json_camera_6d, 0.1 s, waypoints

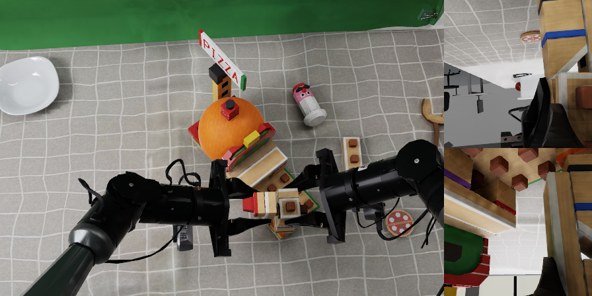R 115 93 833, -71 30 64, 5 92 -38, 47. L 60 96 809, 88 11 46, -3 -96 29, 31. Camera 929, 0 -38 -92
{"right": {"position": [0.115, 0.093, 0.833], "rotation": [0.707, 0.237, 0.667, 0.049, 0.924, -0.380], "gripper": 0.047}, "left": {"position": [0.060, 0.096, 0.809], "rotation": [-0.475, 0.268, 0.838, -0.034, -0.957, 0.287], "gripper": 0.031}}

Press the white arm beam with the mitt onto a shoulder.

{"right": {"position": [0.112, 0.094, 0.831], "rotation": [0.706, 0.244, 0.665, 0.041, 0.923, -0.382], "gripper": 0.034}, "left": {"position": [0.072, 0.098, 0.806], "rotation": [-0.481, 0.209, 0.851, -0.043, -0.975, 0.216], "gripper": 0.018}}
